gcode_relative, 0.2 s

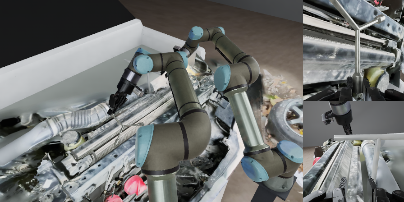R 728 -289 252, -6 97 -24, 100 4 -7, 34. L 686 136 258, 7 66 -74, -24 73 63, 17. Camera -18 610 993, 53 -57 -63, -73 -69 0

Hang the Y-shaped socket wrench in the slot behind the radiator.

T2 G91 G1 X2.7 Y-3.3 Z10.3 A-1.4 B-0.2 C-0.3 S0.4
